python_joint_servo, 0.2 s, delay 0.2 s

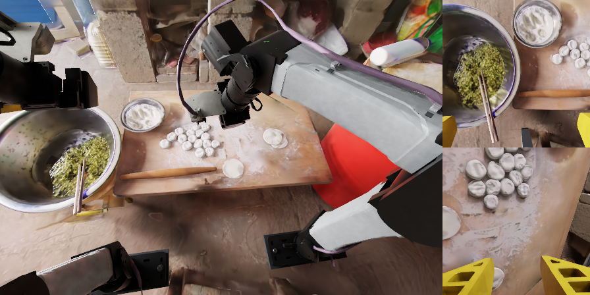R joints 34 92 83 -59 7 -69, 321 -42 196, 38 11 -92, 91 16 39, 36. L joints 12 77 97 -84 6 11, 273 272 314, 44 -1 -90, 1 -100 1, 94. Camera -10 39 601, 49 -13 -86, -13 -99 7
right.servo_j([0.587, 1.612, 1.453, -1.026, 0.120, -1.197])
right.gripper.move(0.036)
left.servo_j([0.218, 1.347, 1.692, -1.466, 0.108, 0.183])
left.gripper.move(0.094)

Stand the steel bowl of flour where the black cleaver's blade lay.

right.servo_j([0.661, 1.743, 1.537, -0.965, 0.138, -1.277])
